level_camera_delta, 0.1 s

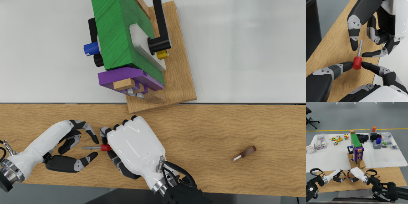R -258 754 -28, -71 70 -1, -35 -35 87, 14, tips -4 119 202, -4 154 207, -13 120 143, -34 125 144, -52 130 146. L -283 764 -29, 83 54 -18, 6 23 97, 18, tips 11 117 205, 12 155 209, 20 119 144, 41 125 145, 59 131 146. Camera 859, -21 97 8, 98 21 0

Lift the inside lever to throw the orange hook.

R500500500500500500486t500500500i500500500 L491494503500500500506t500501500i500499500m500500500
